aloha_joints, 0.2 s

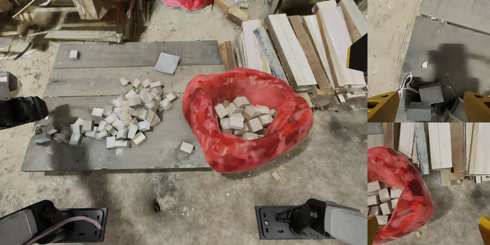R joints -12 77 99 -84 -6 -11, 276 -352 307, 49 1 -87, 1 -100 -1, 94. L joints 23 74 47 -35 3 4, 283 425 94, 44 15 -89, 31 -95 0, 60. Camera 52 0 548, 40 -1 -91, -1 -100 1
[0.403, 1.298, 0.817, -0.614, 0.048, 0.078, 0.64, -0.215, 1.337, 1.721, -1.459, -0.110, -0.188, 1.00]

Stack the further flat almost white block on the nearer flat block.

[0.405, 1.301, 0.766, -0.564, 0.054, 0.097, 0.64, -0.215, 1.337, 1.721, -1.459, -0.110, -0.188, 1.00]
